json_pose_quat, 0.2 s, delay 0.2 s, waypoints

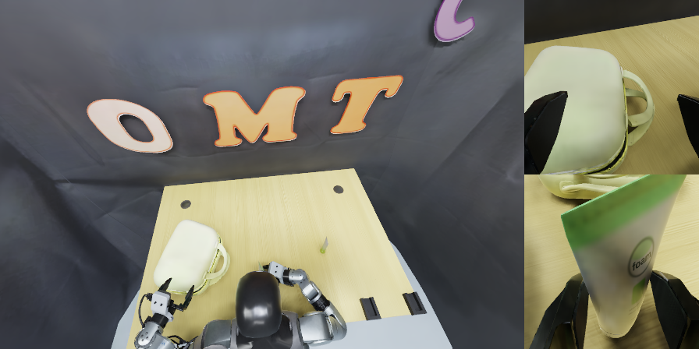R 223 3 97, 28 86 -42, 95 -31 -1, 41. L 155 285 270, 91 -32 -27, -34 -94 -2, 82. Camera -62 -11 1094, 64 -1 -77, -6 -100 -3
{"right": {"position": [0.223, 0.003, 0.097], "rotation": [0.319, -0.683, -0.493, -0.434], "gripper": 0.041}, "left": {"position": [0.155, 0.285, 0.270], "rotation": [0.097, 0.783, -0.143, 0.598], "gripper": 0.082}}

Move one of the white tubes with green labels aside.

{"right": {"position": [0.222, 0.003, 0.116], "rotation": [0.327, -0.678, -0.492, -0.437], "gripper": 0.000}}
